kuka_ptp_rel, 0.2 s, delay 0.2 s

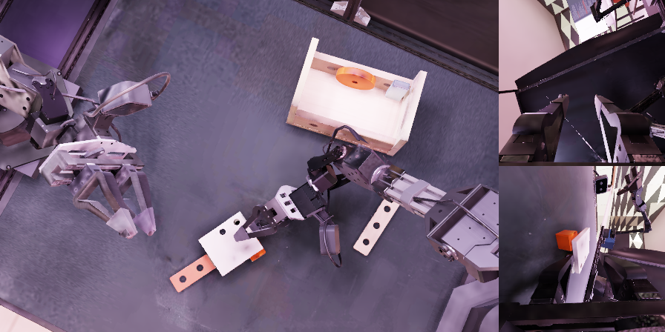R joints -21 33 21 83 67 128, -25 -7 53, -80 46 -39, -34 19 92, 47. L joints -3 -33 44 47 -29 -113, -97 96 431, -38 -91 18, 32 -31 -90, 33. Camera -109 -52 1212, 16 8 -98, 43 -91 0

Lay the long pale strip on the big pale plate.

R: PTP_REL {A1 -0.13, A2 0.00, A3 0.15, A4 0.08, A5 0.04, A6 -0.22}
R: GRIP(56.2)
L: GRIP(34.0)
